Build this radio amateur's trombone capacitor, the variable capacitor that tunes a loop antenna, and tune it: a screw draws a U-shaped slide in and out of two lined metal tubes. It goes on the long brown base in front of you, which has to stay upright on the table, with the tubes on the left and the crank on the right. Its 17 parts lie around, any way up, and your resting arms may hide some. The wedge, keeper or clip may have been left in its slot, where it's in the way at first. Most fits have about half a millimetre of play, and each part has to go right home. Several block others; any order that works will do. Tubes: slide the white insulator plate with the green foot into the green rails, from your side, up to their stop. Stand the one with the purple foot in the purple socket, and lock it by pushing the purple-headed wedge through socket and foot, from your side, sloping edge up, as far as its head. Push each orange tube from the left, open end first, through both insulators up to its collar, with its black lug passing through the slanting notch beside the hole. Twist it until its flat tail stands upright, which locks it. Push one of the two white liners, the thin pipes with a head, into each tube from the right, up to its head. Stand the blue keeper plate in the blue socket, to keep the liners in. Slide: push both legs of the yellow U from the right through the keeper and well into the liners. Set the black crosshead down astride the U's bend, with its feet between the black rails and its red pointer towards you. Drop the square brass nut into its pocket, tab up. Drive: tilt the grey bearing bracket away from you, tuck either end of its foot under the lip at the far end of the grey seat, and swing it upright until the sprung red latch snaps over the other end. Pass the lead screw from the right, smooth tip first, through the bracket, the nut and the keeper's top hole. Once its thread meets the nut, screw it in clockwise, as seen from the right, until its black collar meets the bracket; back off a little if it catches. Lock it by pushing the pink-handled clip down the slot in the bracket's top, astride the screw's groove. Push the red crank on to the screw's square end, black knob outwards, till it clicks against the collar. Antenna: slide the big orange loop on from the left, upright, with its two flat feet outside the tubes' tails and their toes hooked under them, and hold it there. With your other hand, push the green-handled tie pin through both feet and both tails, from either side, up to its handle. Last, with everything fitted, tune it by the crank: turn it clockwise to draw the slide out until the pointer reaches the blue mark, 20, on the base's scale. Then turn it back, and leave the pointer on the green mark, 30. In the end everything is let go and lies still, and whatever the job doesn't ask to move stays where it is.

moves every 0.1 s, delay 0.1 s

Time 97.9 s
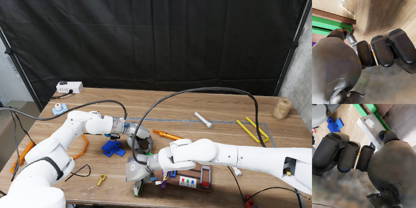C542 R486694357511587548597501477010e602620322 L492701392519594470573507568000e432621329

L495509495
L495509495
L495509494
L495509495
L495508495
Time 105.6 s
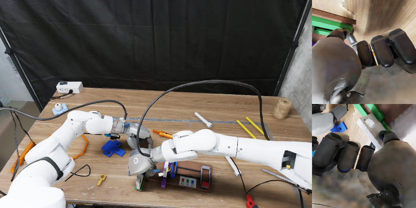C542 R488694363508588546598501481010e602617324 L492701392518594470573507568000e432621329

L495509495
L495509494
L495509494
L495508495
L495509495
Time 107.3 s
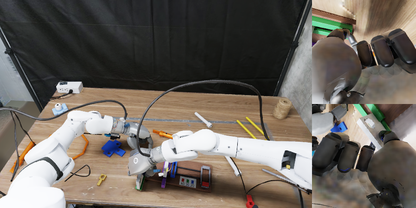C542 R488694363508588547598501481010e602617324 L492701392519594470573507568000e432621328

L495509494
L495509494
L495508495
L495509495
L495509494
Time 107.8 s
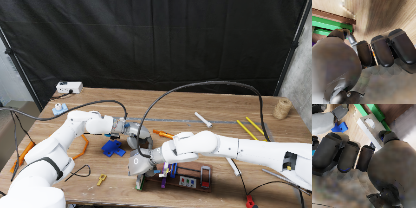C542 R488694363507587548598502481010e602618323 L492701392519594470573507568000e432621329

L495509494
L495508495
L495509495
L495509494
L495509494
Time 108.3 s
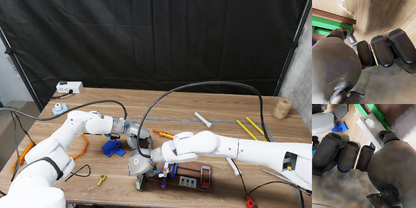C542 R488694363507587548598502481010e602618323 L492701392519594470573507568000e432621329

L495508495
L495508495
L495509494
R500500502 L495509494
R501500504 L495509495
R501500507 L495509495
R502501509 L495509494
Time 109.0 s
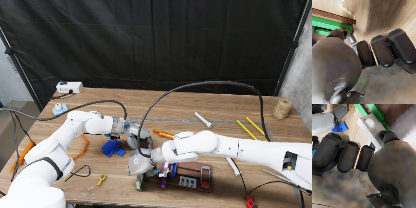C542 R488694363507588548598503482010e602617323 L492701392519594470573507568000e432621328

R500500500 L495508494
R500500500500500500493 L496508494
R499500498 L496509494
L496509494
L495509494
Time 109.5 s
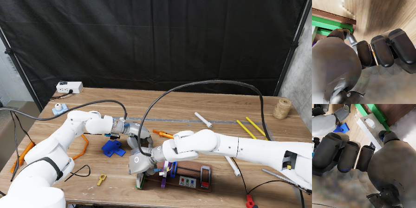C542 R488694364506587548598503481010e602617324 L491701392518594470573507568000e432621328

L495509494
L495509494
L495509494
R500500499 L495509494
R500499500 L495509494
L495509494
L495509494
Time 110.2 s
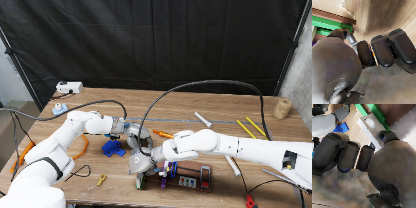C542 R488694364506588548598503482010e602617324 L491701392519594470573507568000e432621328

L495509494
L495509494
L495509494
L495509494
L495509494
L495509494
L495509494
R501500503 L495509494
R501500506 L495509494
R501500506 L495509494
R501500506 L495509494
R501500507 L495509494
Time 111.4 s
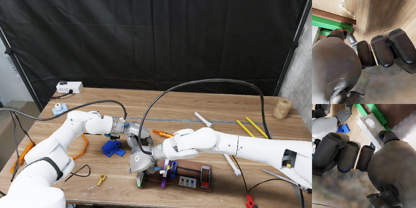C542 R488694366506588548598503482010e602616324 L491701392519594470573507568000e432621329

R501499506 L495509494
R503498507501501500493 L495509494
R504497507 L495509494
R503498507 L495509494
R501502510 L495509494
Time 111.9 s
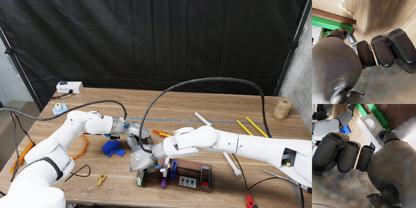C542 R489694367506588547598503482010e601616325 L491701392519594470573507568000e432621329

R499504513500501501493 L495509494
R499504509 L495509494
R500500500500500500493 L496508494
R500500500 L497509493
L497509493
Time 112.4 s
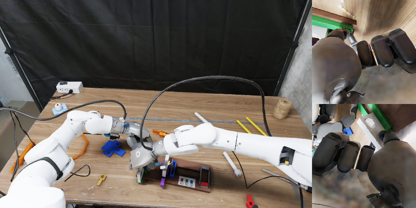C542 R488694370505588547598504482010e601616325 L491701393518594470572507569000e432621329

L497509493
L497509493
L497509493
L497509493
R501501499 L497509493
R501501501 L497509493
R502501502 L497509493
R503501505 L497509493
R503500507 L497509493
R503500509 L497509493
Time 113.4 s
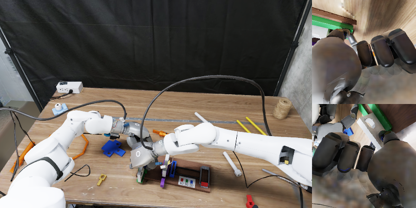C542 R489694371505588548598504482010e600615326 L491701393518594470572507569000e432621329

R503501508 L497509493
R502501506 L497509493
R502501506 L497509493
R502500507 L497509493
R503501506 L497509493
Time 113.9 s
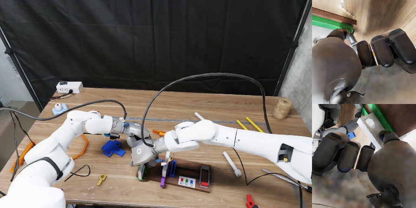C542 R489694373505588547598504483010e600615327 L491701393518594470572507569000e432621329

R503501508 L497509493
R503501508 L497509493
R503501507 L497509493
R502501507 L497509493
R502501507 L497509493
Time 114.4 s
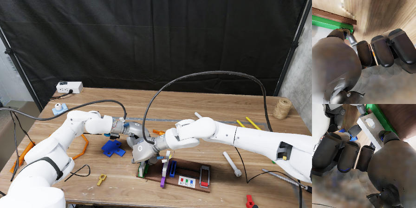C542 R490694377505588547598504482010e599614327 L491701393518594470572507569000e432621329

R502501506 L497509493
R500500500 L497509493
R500500500 L497509493
L497509493
L497509493
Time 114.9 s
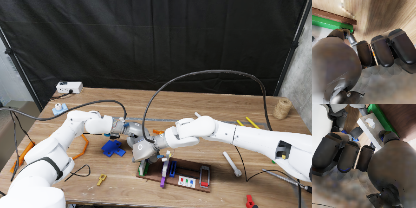C542 R490694378506588548598503482010e598614328 L491701393518594470572507569000e432621328

L497509493
L498506495
R500500500 L499502497499500501500
R500499501 L499501499
L499500500500500499500
L497500500
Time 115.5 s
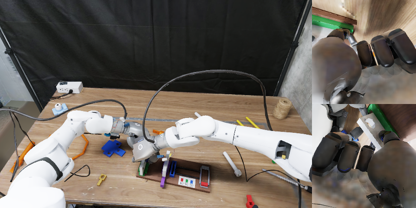C542 R490694378505588548598504482010e598614328 L491701392519594470572508569000e432621329

L495501500e497497501
L496503499
L494506497499500502500
L494507496499500503500
L494509495499500503500
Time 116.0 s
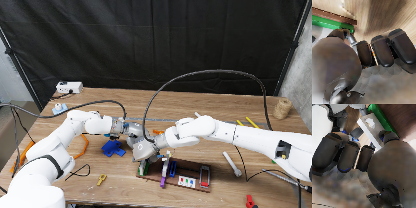C542 R490694378506588548598504482010e598614328 L491701392519594470573508568000e433620329

L494509495
L494508495
L494508495
L494509495
L494508495
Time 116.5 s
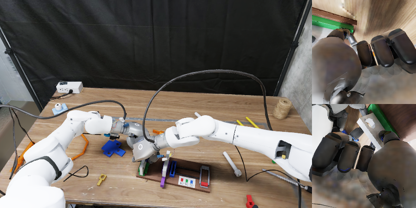C542 R490694378505588548598504482010e599614328 L491701392519594470572507569000e432621329

L494508495
L494508495
L494508495
R501499500 L494508495
R503498502501501500493 L494508495
R503499504 L494508495
R502499505 L494508496
R502499507 L494508496
R502499508 L494508496
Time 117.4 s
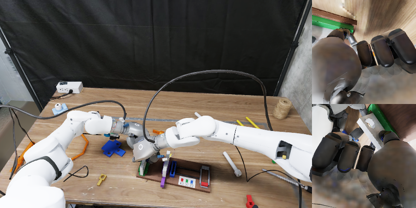C542 R491694378506588548598504482010e599613328 L491701392519593470572507569000e432621329

R502499508 L494508496
R501498508 L494508496
R502498508 L494508496
R502498508 L494508496
R502498507 L494508496
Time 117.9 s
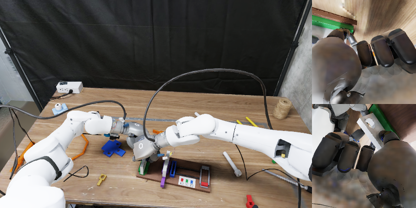C542 R491694379505588547598503483010e598613328 L491701392519593470572507569000e432621329

R503498507 L494508496
R503498507 L494508495
R503498507 L494508495
R503499508 L494508496
R502499508 L494508496
R502499508 L494509495
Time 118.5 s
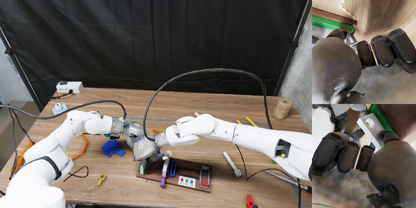C542 R491694379505588547598504482010e598613328 L491701393519594470572507569000e432621329

R502498507 L494509495
R502498507 L494508495
R502498506 L494508494499501503500
R502498506 L494508494499501503500
R502498507 L494508494e502500501
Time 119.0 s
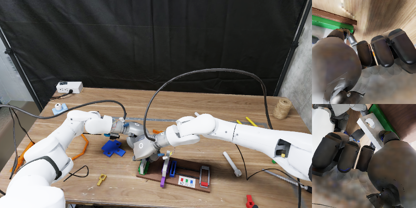C542 R491694379505588547598504483010e598613328 L491701393518594471572507569000e432621329

R500500500500500500493 L494508494
L494508495
L494508495
L494509495
L494509494
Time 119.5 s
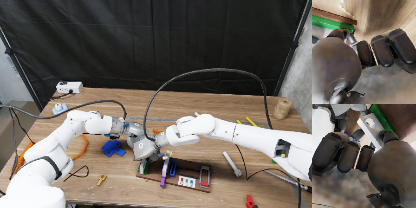C542 R491694379505588547598504483010e598613328 L491701393519594470572507569000e432621329

L494508494
L494508494
L494508494
L494508494
L494508495e503500501
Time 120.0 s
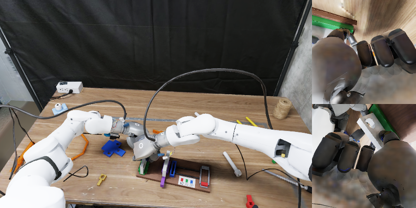C542 R491694379505588547598504483010e598613328 L491701393518594471572507569000e431621329

L494508495e503500501
L494508495
L494509494
L494509494
L494508494
L494508494
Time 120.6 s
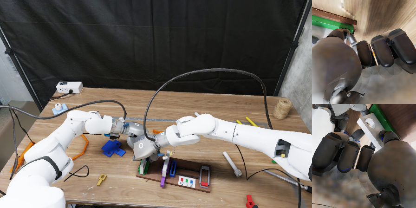C542 R491694379505588547598504483010e598613328 L491701393519594471572507569000e432621329

L494508494
L494508495
L494508495e503500501
R500500500500500500514 L494509494
R500500500500500500507 L494508495
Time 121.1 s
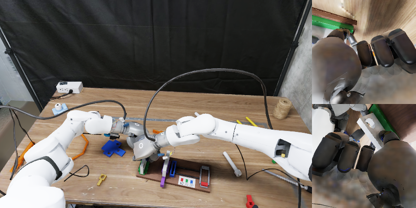C542 R491694379505588547598504483010e598613328 L491701393519594470572507569000e432621329

R501500500500500500517 L494508494
R501503497499500500513 L494508494
R499503481503501498508 L494508494
R495501466508502496500 L494508495e502499502
R490505454508500497500 L494508495e502499502
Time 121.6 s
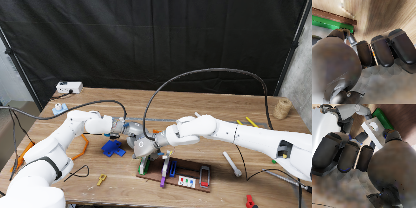C542 R491692380509585552598503479024e599614327 L491701393519594471572507569000e432621329

R490511455506499498500 L494509495
R496512469503500498500 L494508494
R497514476501500498500 L494508494
R498516482502500498500 L494508494e502500501
R497517481502500498500 L494508495
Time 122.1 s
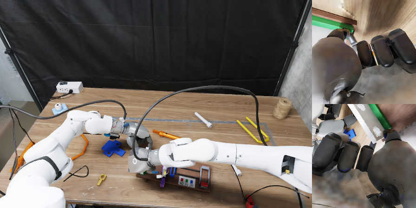C542 R488695368514577562597501477025e601620322 L491701393518594471572507569000e432621329

R496515480 L494508495e503500501
R497512485500499499485 L494509495
R498511490500499499485 L494508495
R498511492499499500482 L494508495
R499511494498499500490 L494508495
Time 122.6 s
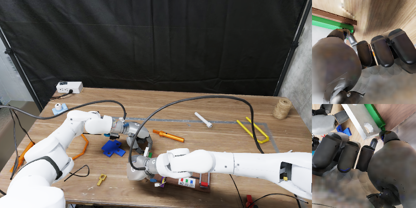C542 R488699365515576564597500477005e600623321 L491701393519594470572507569000e432621329

R501508497 L494508495
R501506500 L494508495
R501505500 L494508495
R501503499 L494508494
R501503499 L494508494
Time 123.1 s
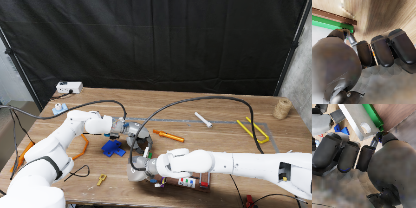C542 R487701365514577563597500478000e600623321 L491701393518594470572507569000e432621329

R501503499 L494508495e502500501
R501503499 L494508495e502500501
R501503499 L494509495
R501503499 L494509495
R501503499 L494508495
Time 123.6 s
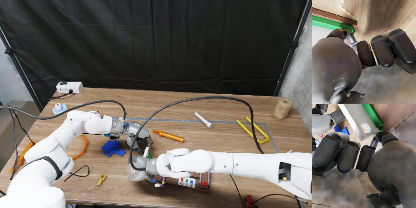C542 R487701365514577563597500478000e600623321 L491701393519594470572507569000e432621329

R501503499 L494508494
R501503499 L494508494
R501503499 L494508495
R501503499 L494508495e502500501
R501503499 L494509495
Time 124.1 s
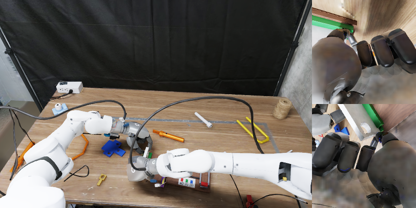C542 R487701365514577563597500478000e600623321 L491701393519594470572507569000e432621329

R501503499 L494509495
R501503499 L494508494
R501503499 L494508494
R501503499 L494508495
R501503499 L494508495
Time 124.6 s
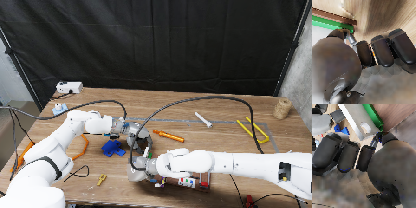C542 R487701365514577563597500478000e600623321 L491701393519594470572507569000e432621329

R501503499 L494509495
R501503499 L494509495
R501503499 L494508494
R501503499 L494508494
R501503499 L494508495
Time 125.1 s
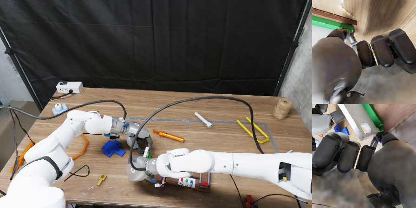C542 R487701365514577563597500478000e600623321 L491701393518594471572507569000e432621329

R501503499 L494508495
R501503499 L494509495
R501503499 L494509495
R501503499 L494508494
R501503499 L494508494
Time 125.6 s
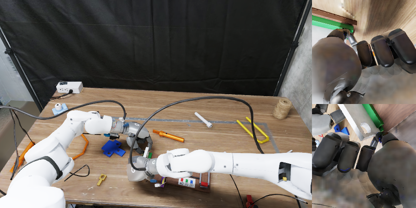C542 R487701365514577563597500478000e600623321 L491701393519594470572507569000e432621329

R501503499 L494508494
R501503499 L494508495
R501503499 L494508495e502499502
R501503499 L494509495
R501503499 L494509494
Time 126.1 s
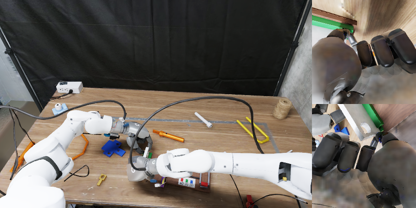C542 R487701365514577563597500478000e600623321 L491701393519594470572507569000e432621329

R501503499 L494508494
R501503499 L494508495
R501503499 L494508495
R501503499 L494509495
R501503499 L494509495
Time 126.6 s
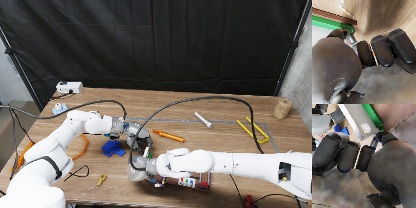C542 R487701365514577563597500478000e600623321 L491701393519594470572507569000e432621329

R501503499 L494508494
R501503499 L494508494
R501503499 L494508494
R501503499 L494508495
R501503499 L494508495e503500501
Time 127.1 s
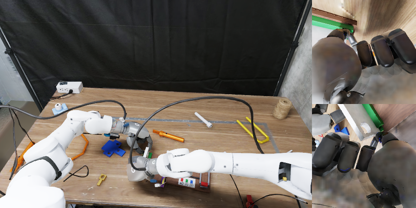C542 R487701365514577563597500478000e600623321 L491701393519594471572507569000e432621329

R501503499 L494509495
R501503499 L494508495
R501503499 L494508494
R501503499 L494508494
R501503499 L494508494
